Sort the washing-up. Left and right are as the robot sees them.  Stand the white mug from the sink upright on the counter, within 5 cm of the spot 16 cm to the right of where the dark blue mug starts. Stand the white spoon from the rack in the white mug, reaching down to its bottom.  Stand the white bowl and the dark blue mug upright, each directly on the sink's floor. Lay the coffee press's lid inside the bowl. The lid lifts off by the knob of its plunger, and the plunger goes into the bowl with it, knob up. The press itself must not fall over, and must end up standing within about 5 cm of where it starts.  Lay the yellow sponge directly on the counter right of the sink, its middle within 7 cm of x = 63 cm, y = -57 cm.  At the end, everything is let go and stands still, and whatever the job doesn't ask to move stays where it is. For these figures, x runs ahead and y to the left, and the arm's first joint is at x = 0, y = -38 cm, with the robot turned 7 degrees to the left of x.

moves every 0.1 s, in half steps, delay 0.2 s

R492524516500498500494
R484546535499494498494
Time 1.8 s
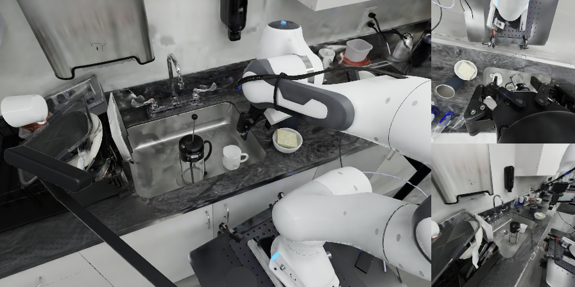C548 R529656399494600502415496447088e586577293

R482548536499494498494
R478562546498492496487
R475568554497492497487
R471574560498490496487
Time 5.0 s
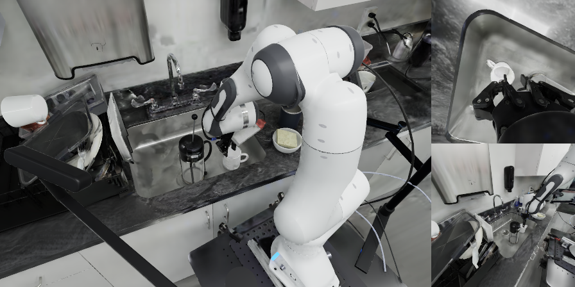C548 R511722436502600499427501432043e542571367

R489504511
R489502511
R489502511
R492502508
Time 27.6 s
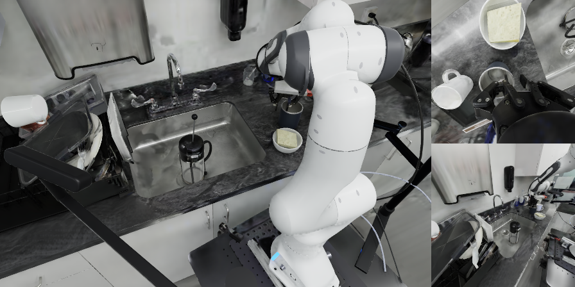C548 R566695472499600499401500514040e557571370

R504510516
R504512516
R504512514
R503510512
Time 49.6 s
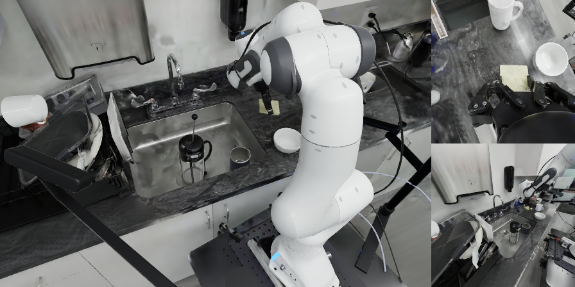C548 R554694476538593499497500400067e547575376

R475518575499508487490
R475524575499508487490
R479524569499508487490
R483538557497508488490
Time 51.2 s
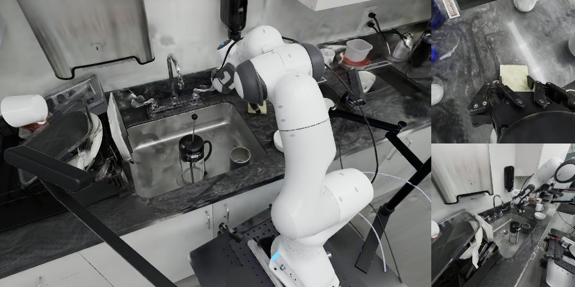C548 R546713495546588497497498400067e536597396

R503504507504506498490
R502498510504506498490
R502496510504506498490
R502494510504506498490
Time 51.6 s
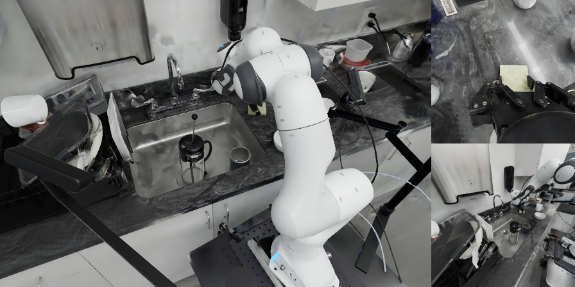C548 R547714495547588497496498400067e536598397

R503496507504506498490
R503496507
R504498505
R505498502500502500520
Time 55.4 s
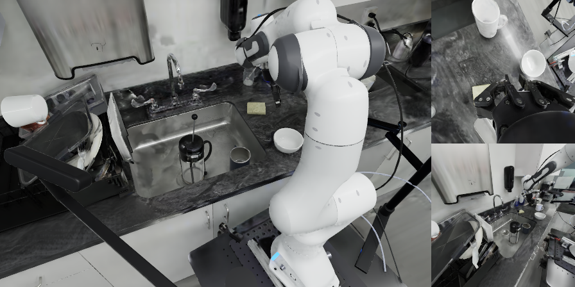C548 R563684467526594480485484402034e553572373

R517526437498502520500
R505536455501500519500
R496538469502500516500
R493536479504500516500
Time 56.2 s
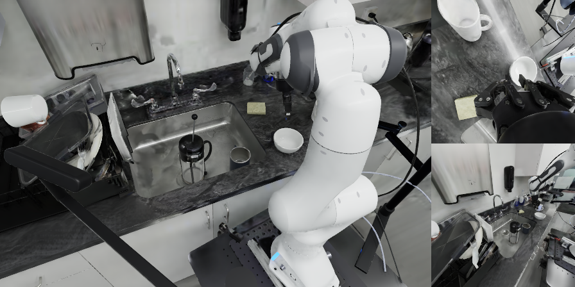C548 R570689456520595475484478404034e557570368

R496530491505500513500
R494524492505500511500
R493520494503500512500
R492514497503500512500
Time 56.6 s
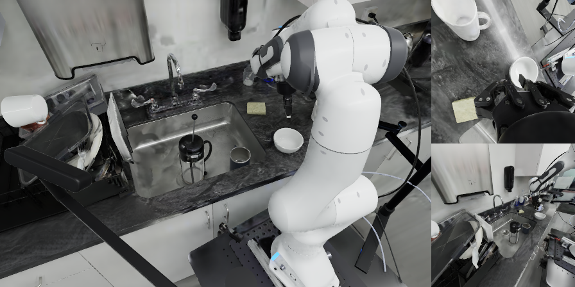C548 R570692455519595476484478404034e557570368

R491512499505500511500
R491512499505500511500
R491512499505500511500
R495510498504498509500
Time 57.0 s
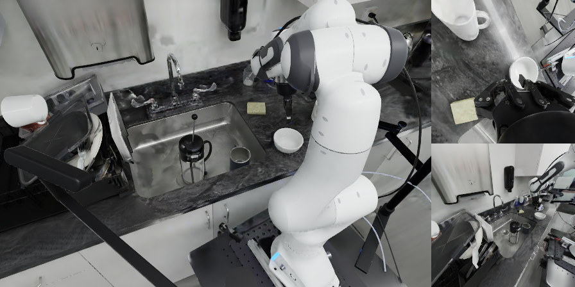C548 R570692455518595476484479404034e557570368

R497506497502498506500
R497502497
R495498498
R495496498
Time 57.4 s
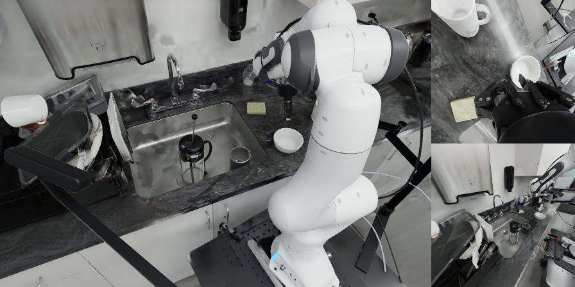C548 R570694455515596477486479403034e558570368

R495494498
R497494497
R497496499
hold
hold
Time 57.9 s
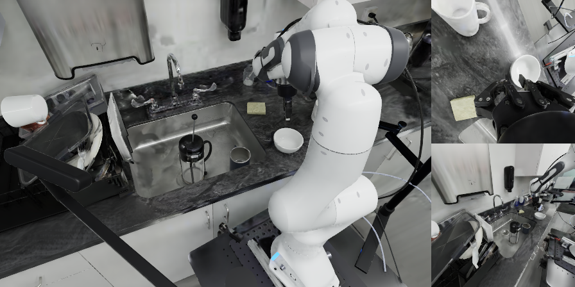C548 R569694455514596478486480403034e558569368

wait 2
R508526492
R512550488
R515566485
R516574487
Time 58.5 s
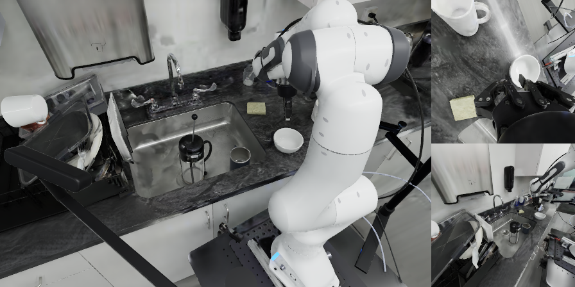C548 R570695453514596478486480403034e558569368

R513566495
R511554500
R509536505
R508522508
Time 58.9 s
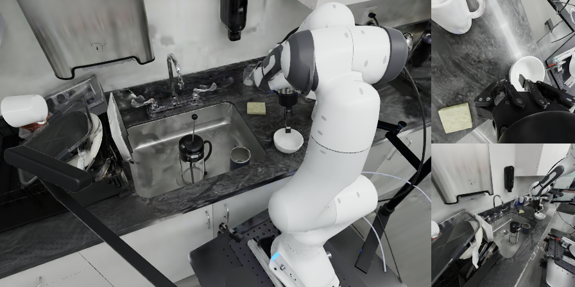C548 R571703450514596478486480403034e558570369

R506514510
R506512510
R506512510
R505512511
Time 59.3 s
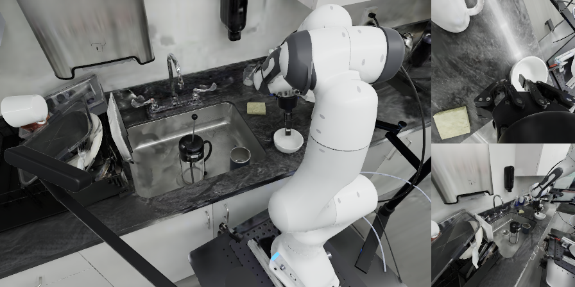C548 R571705450515596478486480403034e557571371

R506512508
R506510508
R503506507498500501466
R501502508498500501466
R497498508500500500467
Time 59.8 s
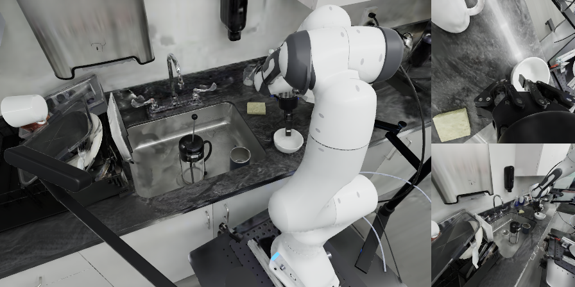C548 R572706450515596477486480403033e557571372

R495496504500500500483
R496498500498500501494
R497498499498500501494
R497498499498502501494
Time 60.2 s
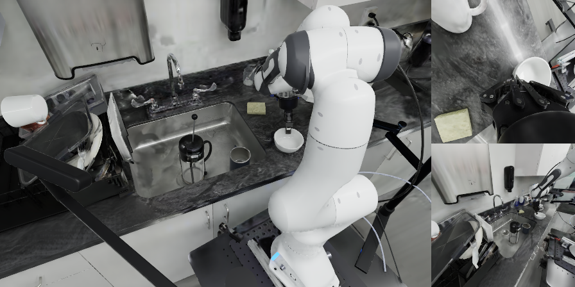C548 R572706452515596478486480403007e557572373

R499498498
R498498496
R498498496
R498498496
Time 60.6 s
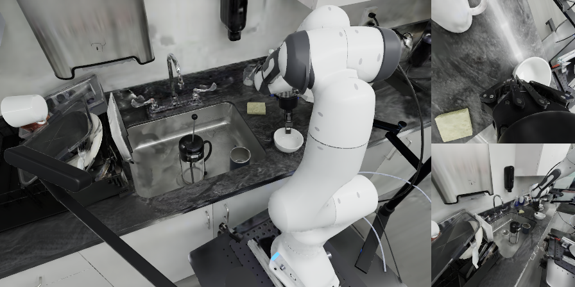C548 R572706452514596478486480403007e557572373

R498480496
R501462497
R502436499
R501412497
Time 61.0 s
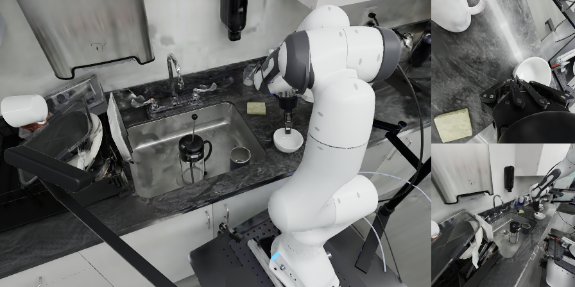C548 R572706452514596476485478403007e557572372

R500422496
R501440493
R502464490
R502482488
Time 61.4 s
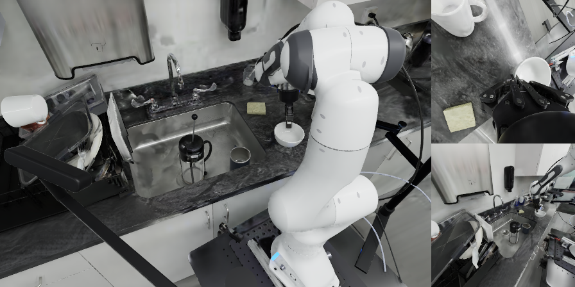C548 R572697453514596476485478404007e558570370

R504490488
R504490488
R504490488
R502492490
R504494494
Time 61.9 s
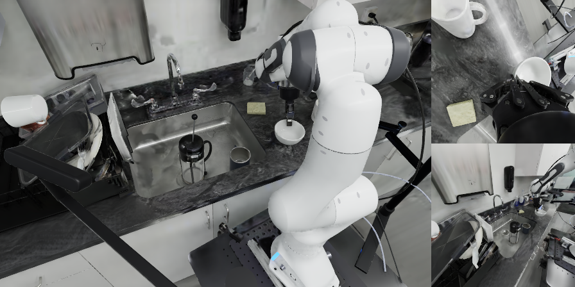C548 R571696452513596476485478404007e558569368

R503496497
hold
hold
R502504504
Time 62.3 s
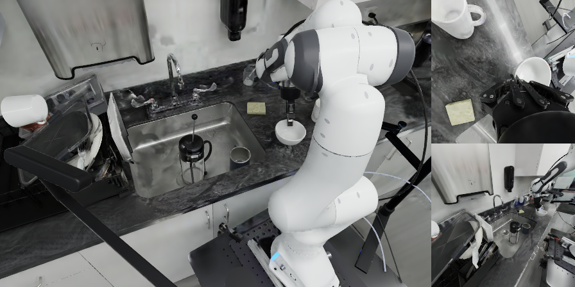C548 R572694451514596477486479403007e559568366

R502504504
R502504506
R502504506
R502504506
R502504504
R500504504
R500504504
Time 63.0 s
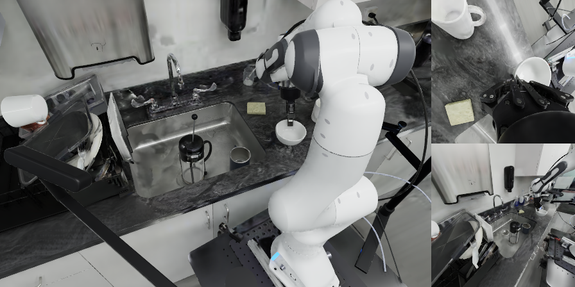C548 R572694451514596477486479403007e559568366

R500504504
R500504504
R500504504
R502504504
R502502504
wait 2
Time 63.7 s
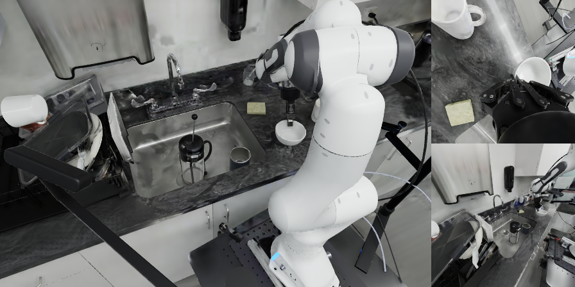C548 R572695451514596477485479403007e559568366

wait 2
R488488507500504500494
R477478512500508500494
R451480523500520500494
R425486527498530501494
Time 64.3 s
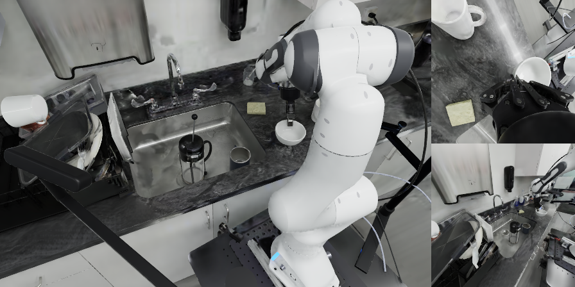C548 R571694452514596478484480403007e558569367

R423494523494530502494
R411506526493532505494
R408514530492536508494
R408518530492536508494
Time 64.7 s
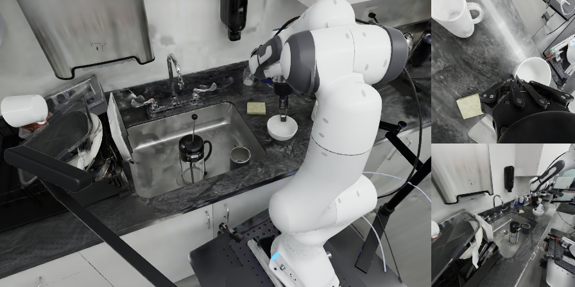C548 R563693456514597478471483406007e556570369

R405520533492536508494
R402522535492536508494
R397522534492538508494
R423514523494528507494
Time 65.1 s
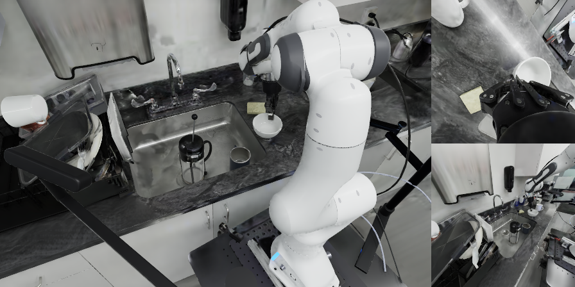C548 R551696462509597476455482412007e552573375

R423516523494526507494
R419520525494528507494
R408522530495534509494
R425518523493526509494
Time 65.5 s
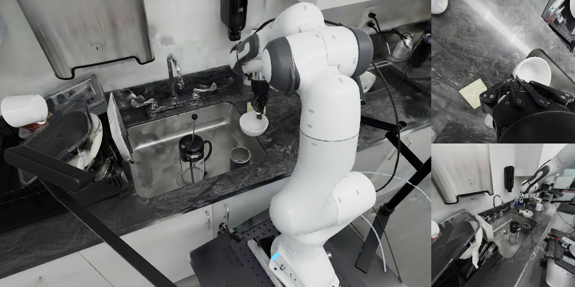C548 R541699466506597475444483419007e549577380

R424524525494526507494
R421530529494528507494
R412534533495532509494
R426526526495526509494
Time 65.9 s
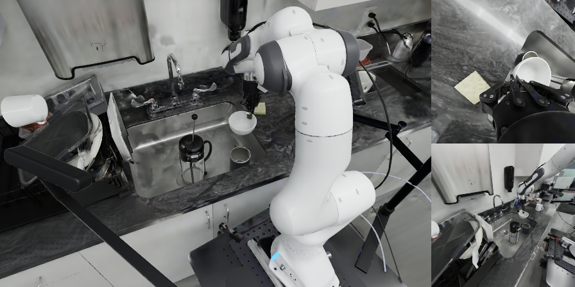C548 R532703470502597475434483427007e546582385

R425534527497526508494
R423538528497528508494
R414546532499532509494
R429536527499526509494
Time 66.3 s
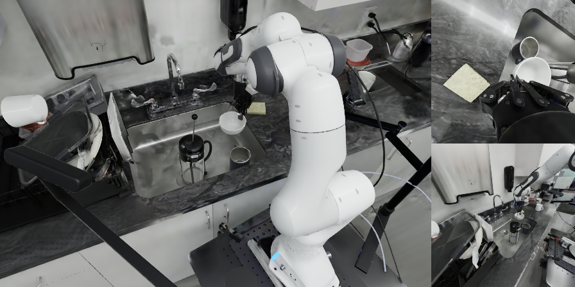C548 R523709474499597474425483436007e542587389

R428542526499526509494
R425548523498528510494
R417554524498532510494
R430542519499526509494
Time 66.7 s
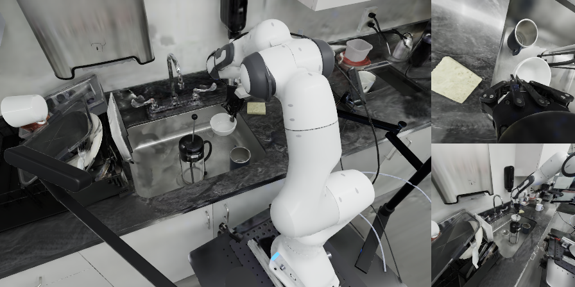C548 R514715477496597475418483446007e539592393

R435552516499524509494
R439560515499524509494
R438568513498526510494
R451552512498520510494
